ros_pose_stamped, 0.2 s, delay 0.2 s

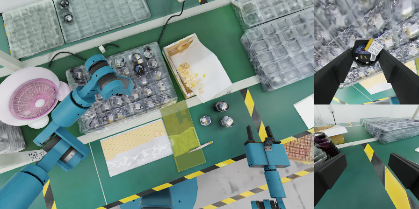R 376 -423 76, 93 0 -38, -1 -100 -2, 72. L 524 169 107, 0 0 -100, -19 -98 0, 44. Camera 338 5 873, 17 0 -99, 2 -100 0
right_pose: {position: {x: 0.3757, y: -0.4234, z: 0.0764}, orientation: {x: -0.830, y: 0.008, z: -0.557, w: 0.005}}
right_gripper: {position: 0.0720}
left_pose: {position: {x: 0.5241, y: 0.1692, z: 0.1070}, orientation: {x: -0.995, y: 0.097, z: 0.002, w: 0.001}}
left_gripper: {position: 0.0443}

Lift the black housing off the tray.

right_pose: {position: {x: 0.3757, y: -0.4235, z: 0.0764}, orientation: {x: -0.830, y: 0.008, z: -0.557, w: 0.005}}
left_pose: {position: {x: 0.4071, y: 0.0297, z: 0.1082}, orientation: {x: -0.916, y: 0.401, z: 0.001, w: -0.001}}
left_gripper: {position: 0.0335}
